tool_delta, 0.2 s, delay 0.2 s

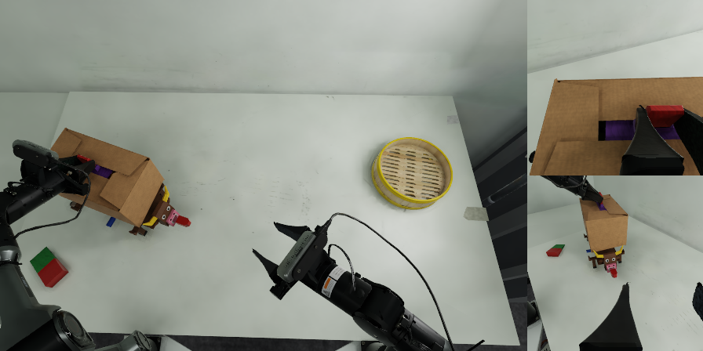R 3 609 149, -74 36 57, 62 0 79, 60. L -421 657 343, 32 54 78, 92 2 -38, 30. Camera 943, -1 91 43, 100 2 0

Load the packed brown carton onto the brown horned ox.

R500500500500500500500 L484504500501499500470
